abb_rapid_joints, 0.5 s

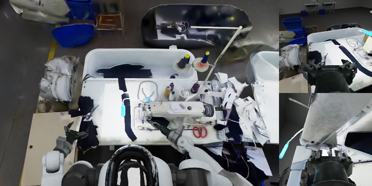R joints -82 40 -6 105 96 -10 -9, 354 -74 102, 58 72 -38, -1 -46 -89, 47. L joints 129 -71 -73 -136 -27 30 30, 302 343 241, 79 -21 -58, -27 -96 -2, 102. Camera 7 -23 1416, 39 1 -92, 0 -100 -1
T_ROB_R: MoveAbsJ [-81.6,39.9,-6.4,105.3,96.2,-9.5,-8.7], vmax, fine, tool0;
T_ROB_R: g_MoveTo 46.8;
T_ROB_L: MoveAbsJ [129.0,-70.9,-73.5,-135.8,-27.0,29.6,29.9], vmax, fine, tool0;
T_ROB_L: g_MoveTo 101.8;

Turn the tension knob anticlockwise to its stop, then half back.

T_ROB_R: MoveAbsJ [-74.4,47.3,-13.1,124.0,78.9,-17.8,45.2], vmax, fine, tool0;
T_ROB_R: g_MoveTo 47.9;
